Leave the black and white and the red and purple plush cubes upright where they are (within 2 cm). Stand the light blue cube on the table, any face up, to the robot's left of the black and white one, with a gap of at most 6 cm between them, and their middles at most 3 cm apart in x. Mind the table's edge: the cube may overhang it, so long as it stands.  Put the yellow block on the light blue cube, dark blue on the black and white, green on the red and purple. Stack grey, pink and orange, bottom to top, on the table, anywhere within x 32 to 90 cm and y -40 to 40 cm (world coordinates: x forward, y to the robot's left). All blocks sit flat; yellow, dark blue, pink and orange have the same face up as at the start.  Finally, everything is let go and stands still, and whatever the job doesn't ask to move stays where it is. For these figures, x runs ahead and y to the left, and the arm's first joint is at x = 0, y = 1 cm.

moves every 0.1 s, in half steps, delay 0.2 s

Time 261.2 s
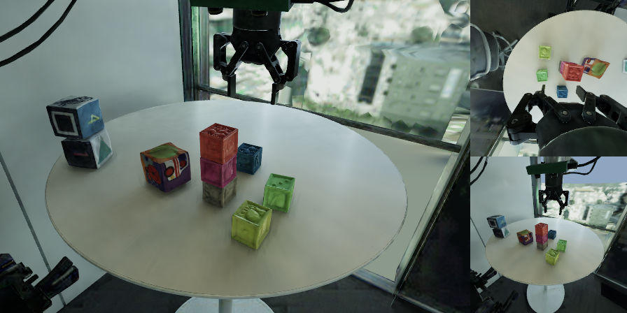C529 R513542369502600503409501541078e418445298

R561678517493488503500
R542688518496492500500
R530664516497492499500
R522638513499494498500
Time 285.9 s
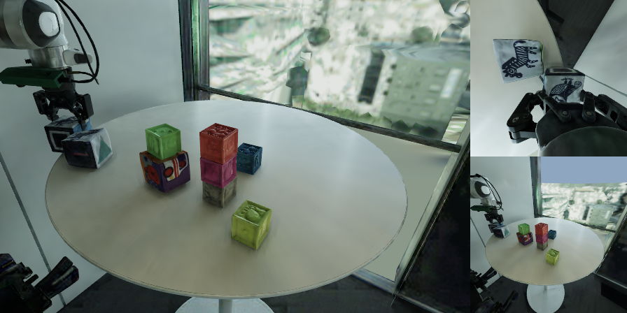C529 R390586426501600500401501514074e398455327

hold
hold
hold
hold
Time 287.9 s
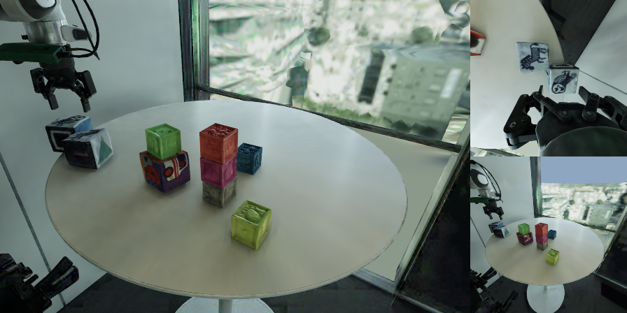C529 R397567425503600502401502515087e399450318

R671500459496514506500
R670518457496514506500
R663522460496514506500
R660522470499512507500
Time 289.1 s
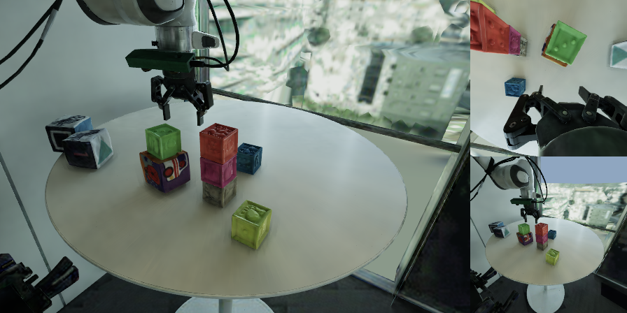C529 R476572408503600499407503536087e419454317

R672528498500512506500
R643536503500508506500
R617542507500504506500
R567530516500500506500
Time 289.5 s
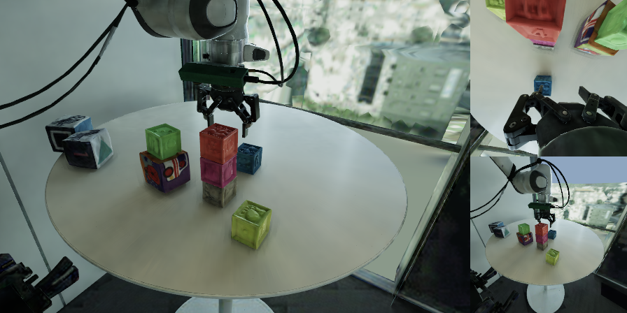C529 R503577404503600500410503543087e430461321

R531514522500500506500
R507498523
R496488521
R494484517
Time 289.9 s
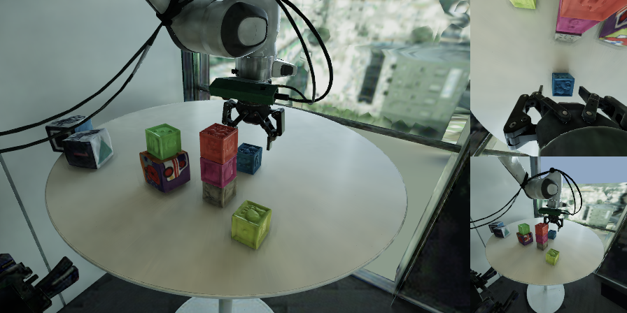C529 R512583404503600500410502544087e436468323

R493486516
R494490513
R499496507
hold
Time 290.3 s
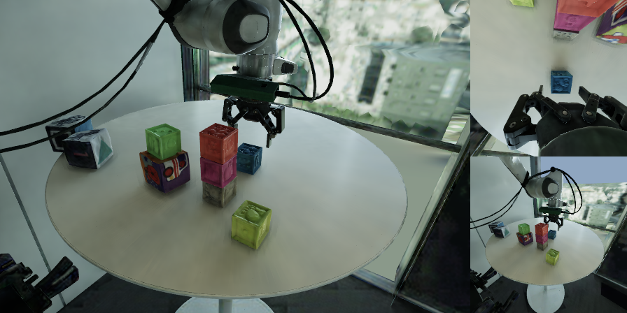C529 R511581406500600501410500544087e436469324

R504504499
R503502497
hold
hold
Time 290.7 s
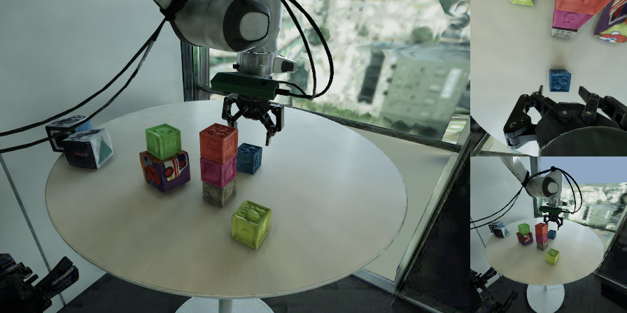C529 R511581406500600500410500543087e436469325

hold
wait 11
R497524497500500500490
R495550498498502501490
R494570496498502501493
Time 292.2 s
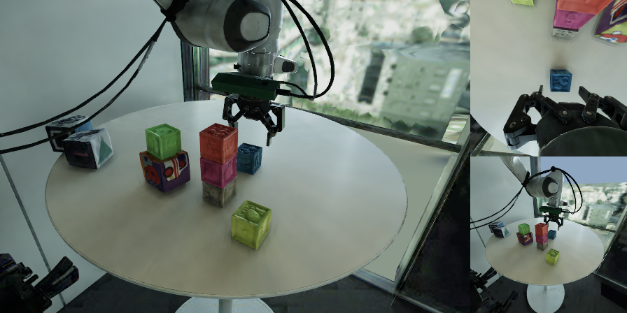C529 R512581406500600500410500543085e436470325

R494586496
R500570500
R503548503
R505524507
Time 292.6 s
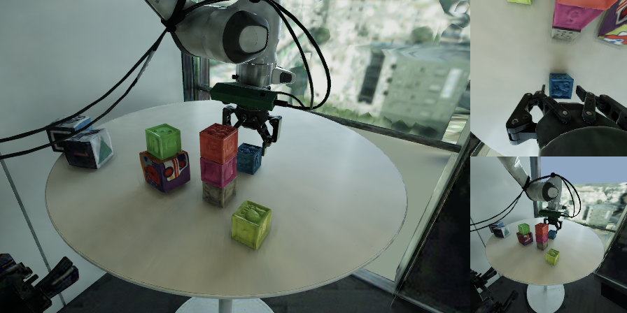C529 R510590404499600498410500543077e437472326

R505512507505502496500
R506508509505502496500
R503510503
R500510500
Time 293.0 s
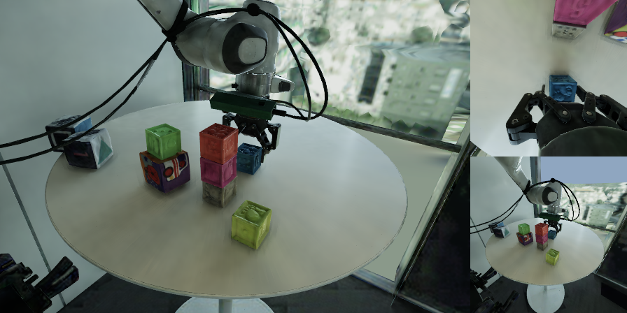C529 R511592405500600499410500543077e437473327

R500508500
R500504500
hold
hold
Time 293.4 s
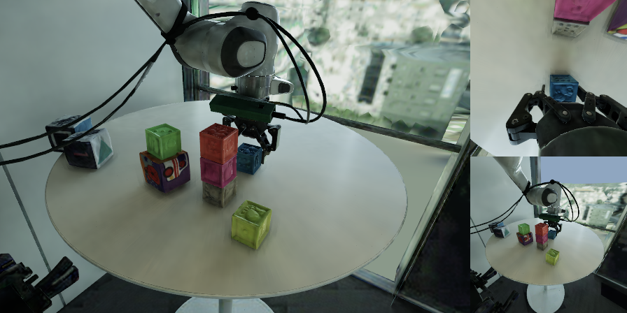C529 R511593405500600500410500544077e437473327

hold
R500500500500500500460
R500500500500500500460
R500500500500500500460
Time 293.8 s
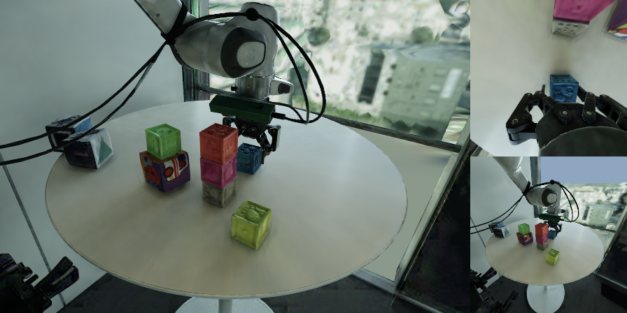C529 R511593405500600500410500544074e437473327

R500498500500500500460
R498472501500500500460
R496448500500500500460
R485396500500500500460
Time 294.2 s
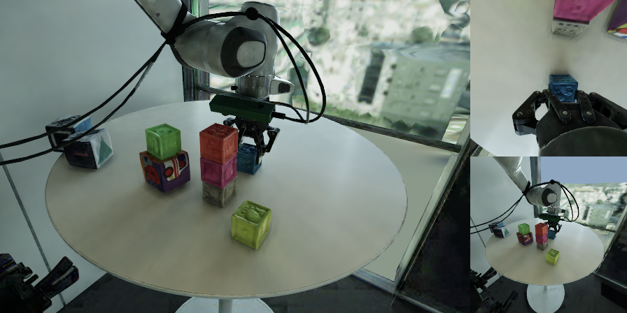C529 R511592405500600500410500544050e437472327

R471350499498498501460
R439322494496496501490
R416314491496492501490
R382336485494488502490
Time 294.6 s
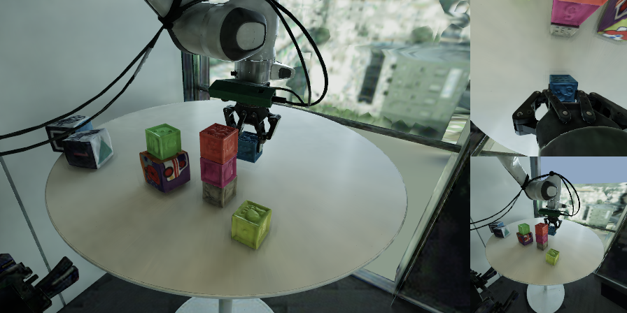C529 R509578407501600502410500544050e433467324

R357360478494486502490
R335398471494484500490
R325422467493482499490
R317448464493482499490
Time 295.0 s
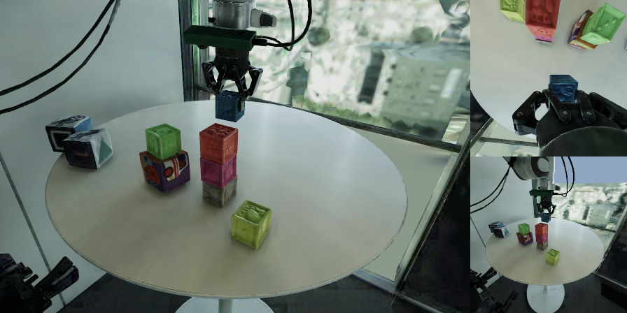C529 R492556411500600503408499538050e423455317

R317464464492480497490
R319480463494480496490
R323488468496480495490
R326498471497480493490
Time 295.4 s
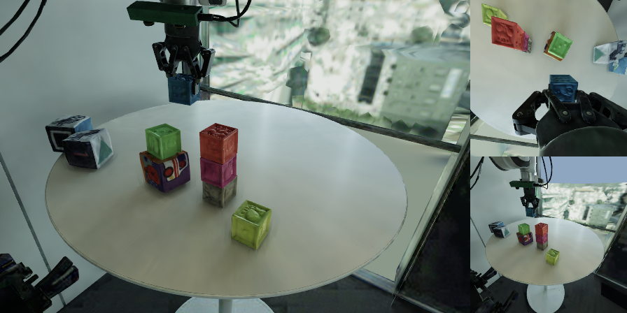C529 R464550410498600501404497530050e412447309

R331504476497480493490
R336516478499480492490
R339524481499480492490
R353548482501482491490
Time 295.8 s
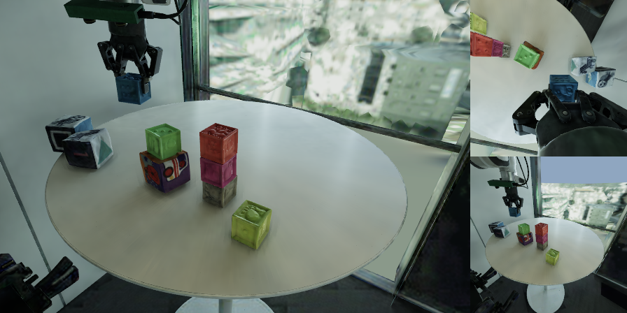C529 R435552410497600500402497520050e403443303

R365568485501484493490
R406584486501490493490
R444592488500494494490
R483566494500498494490
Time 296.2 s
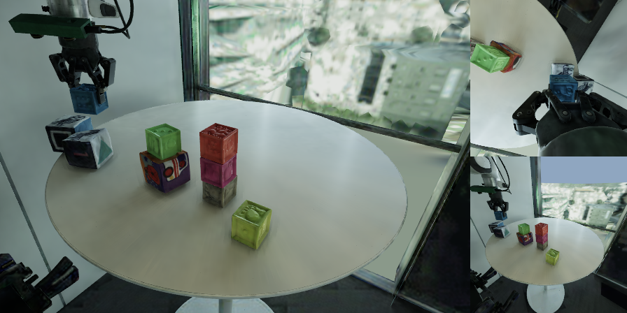C529 R411561408498600500401498512050e399442303

R504538500
R511512506
R511496506500498496490
R513492506500498496490
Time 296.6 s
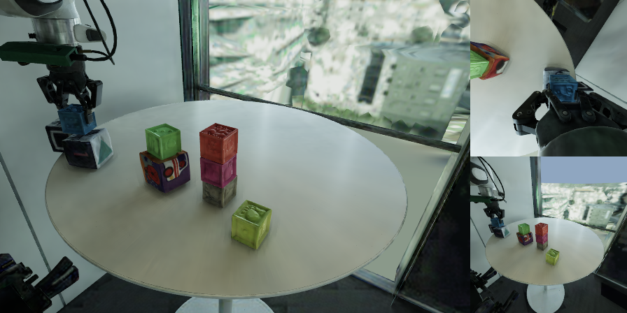C529 R407571407498600499401498512050e398443306

R511490506
R509492505
R508494503
R504496500
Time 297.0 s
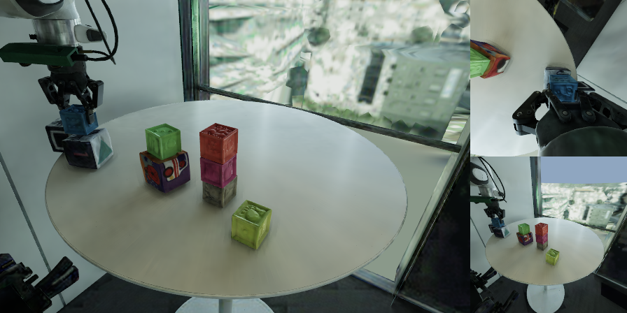C529 R409570408500600500401500511050e399443306

hold
hold
R499500496
R497500497
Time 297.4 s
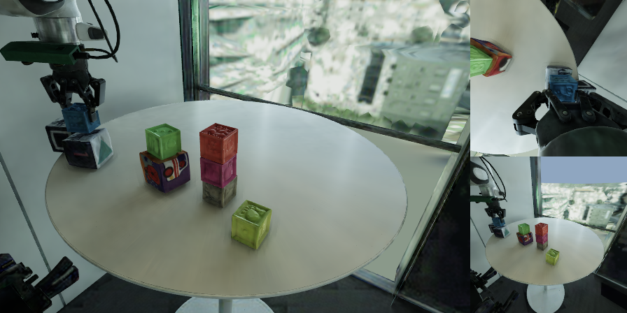C529 R409570408500600500401500511050e399443306

R499500496
R497500497
hold
hold
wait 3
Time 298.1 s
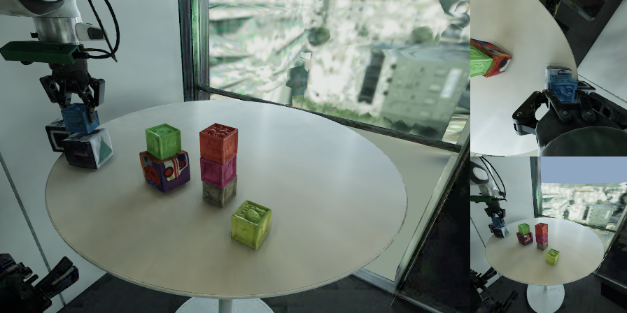C529 R409569408500600500401500511050e399443306

hold
R500516500
R500532500
R500532500
R500528500
R501520504
R502514506
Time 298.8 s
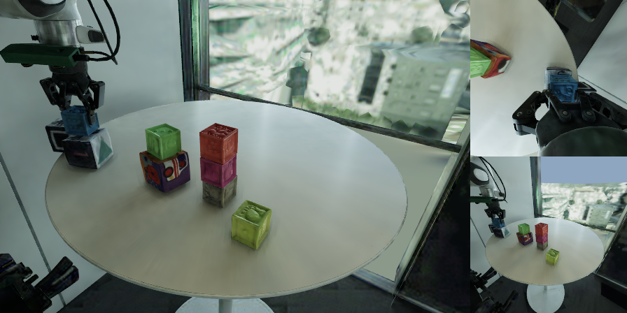C529 R409572407500600498401500511050e399444307

R503512507
R503510507
R502510506
R501510502
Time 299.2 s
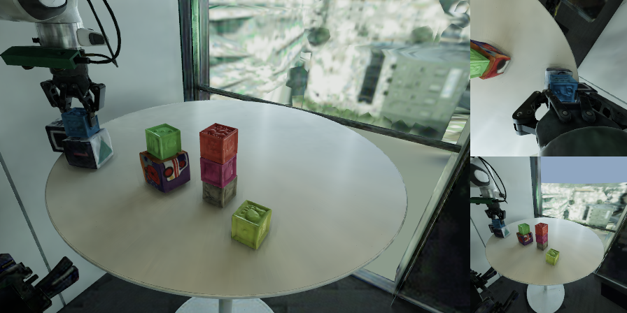C529 R409572407500600499401500511050e399444308

R500506500
R499504498
hold
hold
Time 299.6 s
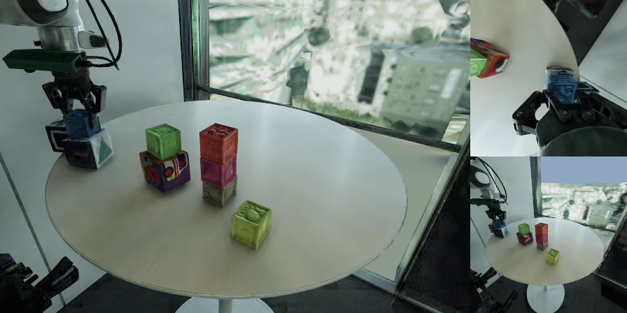C529 R409574408500600500401500511050e400444308

hold
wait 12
R499498498501500497528
R499498498501500497528
R499496498500500500528
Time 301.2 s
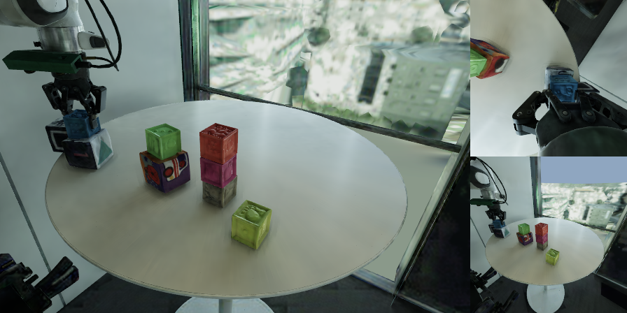C529 R409574408500600500401500511050e400444308

R497496499500500500520
R498462501500500500511
R498430501
R518384486500502500500
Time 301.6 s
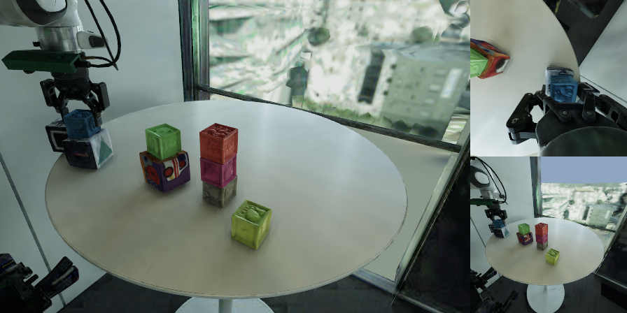C529 R409573408501600500401501511078e399444306

R536350472
R580358446497510503500
R616380423498514505500
R643418406497516508500
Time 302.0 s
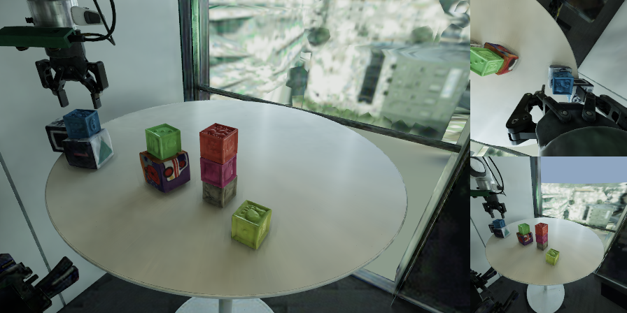C529 R414556405504600501401504514078e397441298

R652448396497516510500
R651466392497516510500
R647470393499516509500
R643468395499516509500
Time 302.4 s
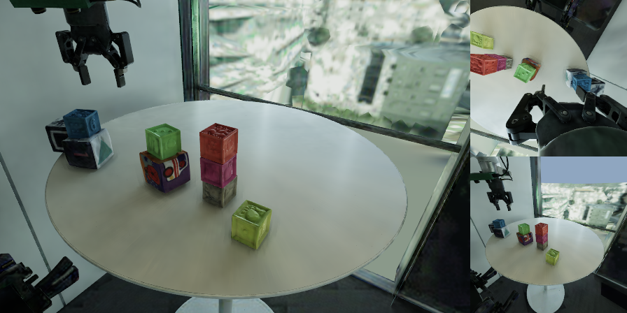C529 R438545392504600500403504524078e396438286

R642464398499516507500
R645462399499516507500
R647462400499516507500
R652460402498514505500
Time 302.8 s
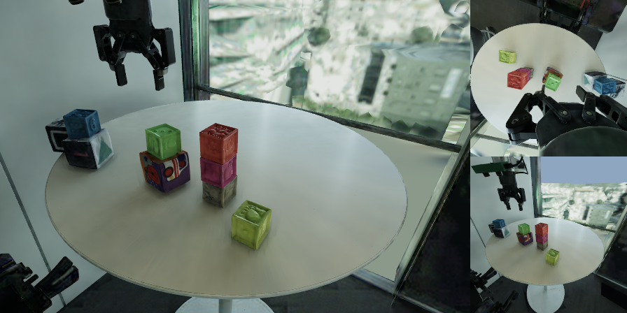C529 R461540376503600501406502535078e397438280

R659458403497514503500
R663466406497514503500
R665476408497514503500
R654530421495512504500
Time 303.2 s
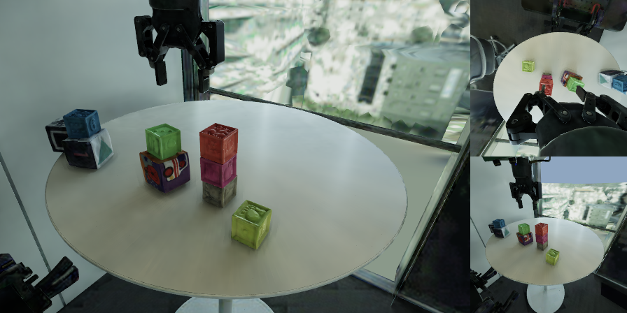C529 R483535360502600502410501545078e399438278

R640580431493508505500
R609638456493504505500
R586674478
R557696497
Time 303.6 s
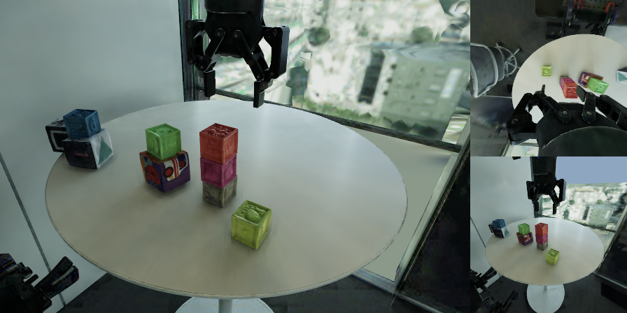C529 R503541346502600500414502551078e406439282

R536704503500496504500
R521682504501496504500
R519658503
R517600504
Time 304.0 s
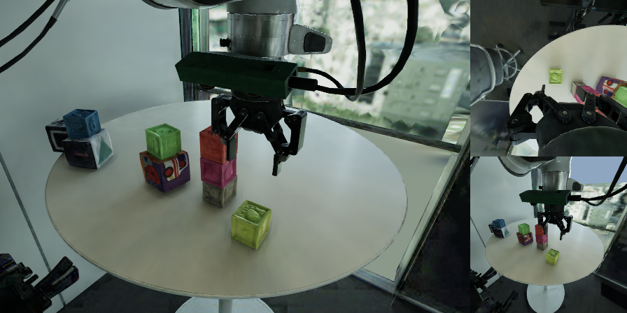C529 R508569345502600498414502551078e417443293

R516554507
R515520509
R513502510505498502500
R513500510505498502500
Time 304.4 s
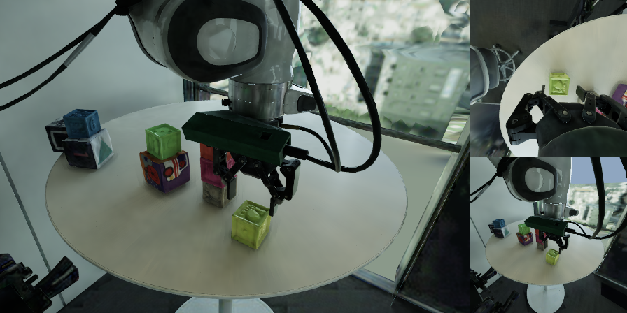C529 R508581344501600497414503551078e423447300

R512500508
R510504504
R505506502
R503508501
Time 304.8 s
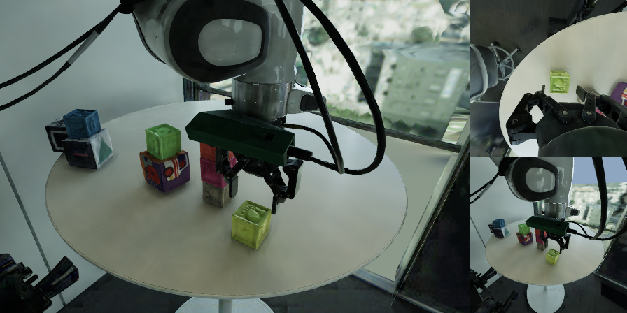C529 R509580345501600500414501551078e424447300

R501506502
R500504500
hold
hold
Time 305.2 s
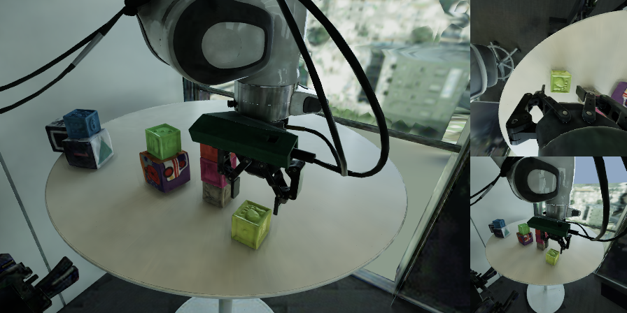C529 R510582345501600500414501550078e424448300

R497498499
R497498499
R497498499
R497498499
R497498499
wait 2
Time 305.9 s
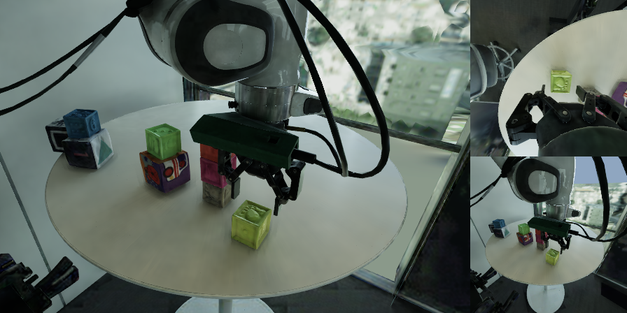C529 R510582345500600500413501550078e425448301

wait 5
R497522499
R496548500
R493568499
R493584499
R497568499
R499546498
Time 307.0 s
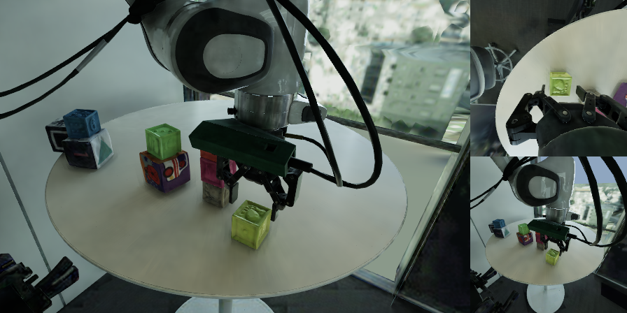C529 R509587345499600499414499551078e426449302

R504524499
R504510500502498495500
R505506502504498494500
R505506502505498496500
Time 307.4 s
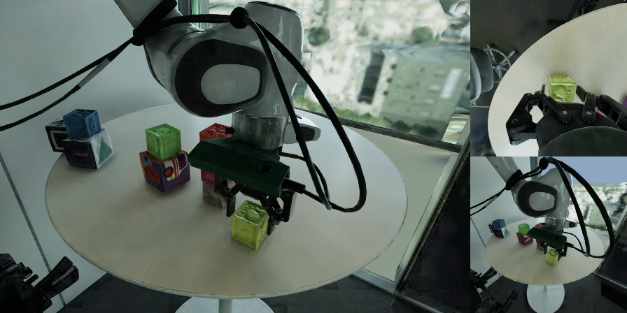C529 R508592345498600498414500551078e429451305

R500508500
R497508497
R497506497
R497504499
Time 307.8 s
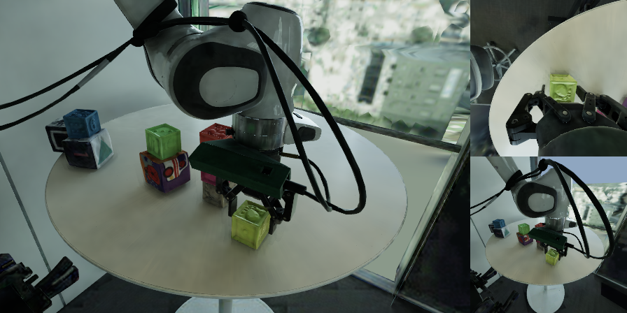C529 R509593345500600500414500551078e429451305

hold
hold
hold
hold
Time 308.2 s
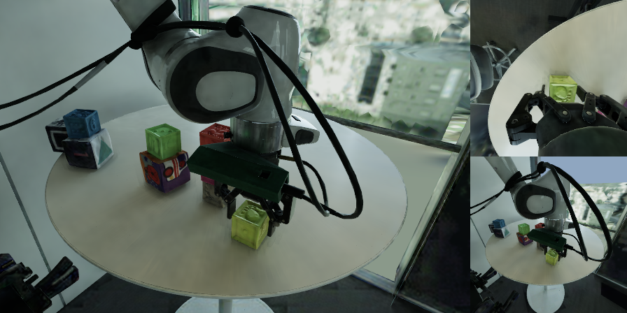C529 R508593345500600500414500551078e429451304

R503498501498500501460
R503498501498500501460
R503498501498500501460
R503498501498500501460
R503470501498500501460
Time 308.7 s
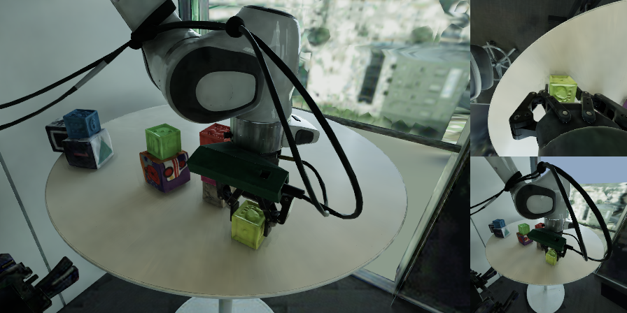C529 R508593345500600500414500551054e429451304

R500444500498500501460
R500390500498500501460
R497344497498500501460
R495308493
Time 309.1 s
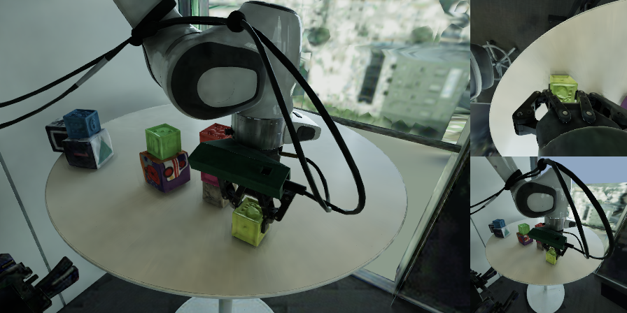C529 R509589346500600501414500550050e427449302

R489292489
R480292493
R471300497
R441328519495500498490
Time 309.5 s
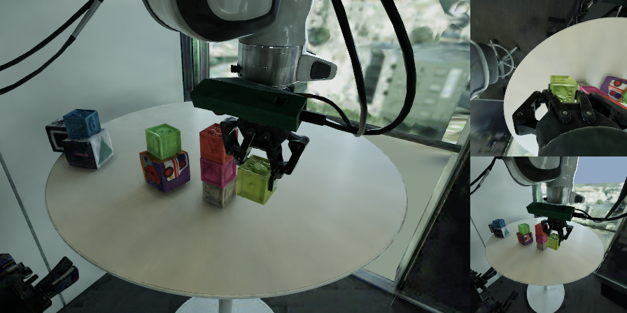C529 R510562347500600502413499549050e417443293

R416354538493496499490
R383400562493492499490
R361434578493490499490
R349458585493488499490
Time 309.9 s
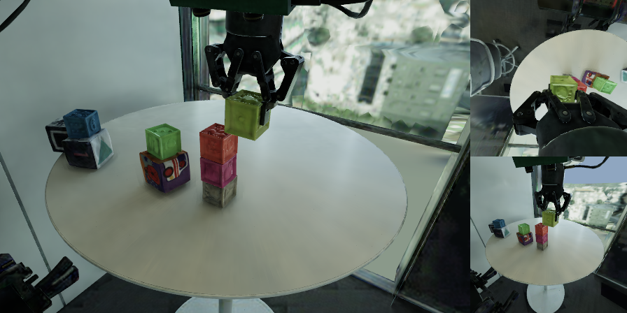C529 R500538353500600503412499547050e407439284

R343472582493486499490
R344474578493486499490
R345472575495488498490
R347470575495488498490
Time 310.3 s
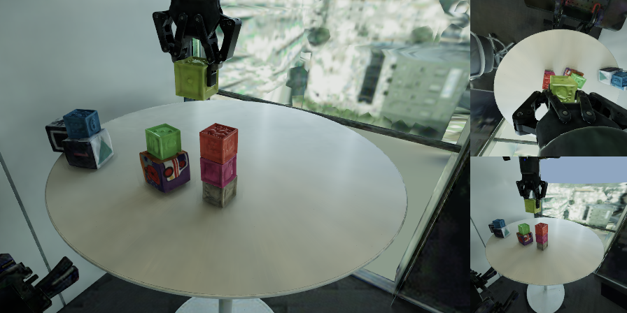C529 R478532370499600502408499538050e400438282

R347468575495488498490
R348468576495488498490
R349466580497488499490
R351464586497488499490
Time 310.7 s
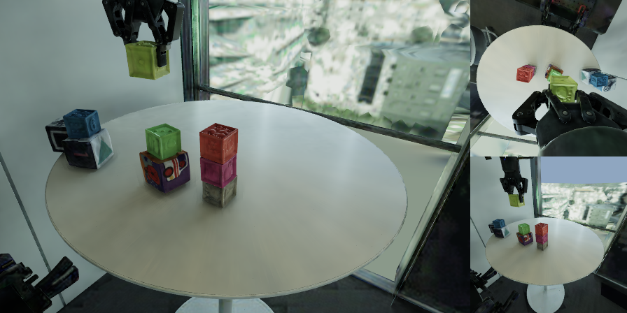C529 R454529384500600501404500530050e396438281

R354462591498488501490
R353462596496490501490
R355466599497490503490
R354470604495490504490
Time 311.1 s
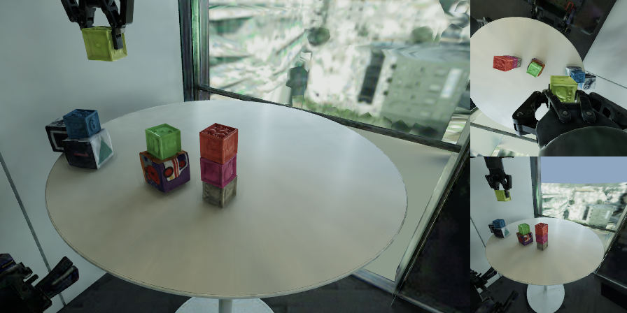C529 R431523397502600502402502520050e394438283

R356472608494488502490
R358480609494490502490
R361490610494490502490
R395548588494496500490
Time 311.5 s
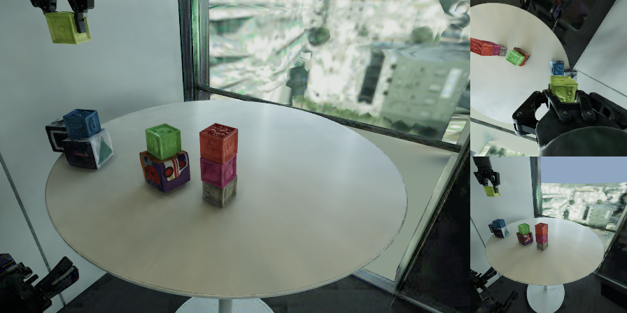C529 R408519412501600503401500512050e394439291

R428604568493500499490
R467654546494502496490
R487680533496504495490
R499690520498504494490
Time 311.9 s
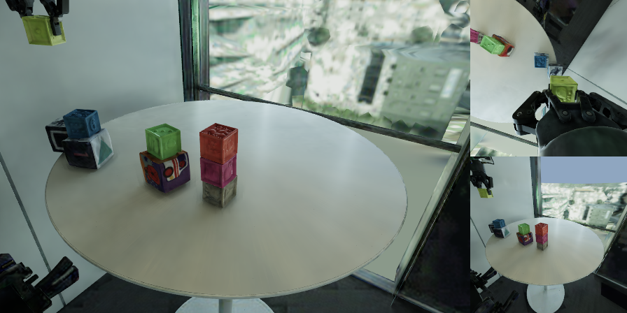C529 R392529423498600501400498508050e395442303

R503688507500504494490
R503662501500504494490
R504638499501504493490
R504586499501504493490
